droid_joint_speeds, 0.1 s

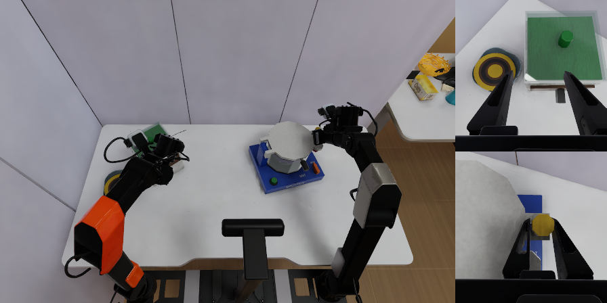R joints 0 111 -103 35 9 -13, 485 -302 176, 68 16 -71, 27 -96 4, 24. L joints -27 92 -89 48 46 -47, 352 295 222, 64 46 -61, 59 -81 1, 60. Camera -81 49 943, 53 -2 -85, -1 -100 2

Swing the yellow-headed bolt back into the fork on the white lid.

[-0.03, 0.03, -0.07, 0.08, 0.02, 0.01, 0.60, 0.00, 0.00, 0.00, 0.00, 0.00, 0.00, 0.36]
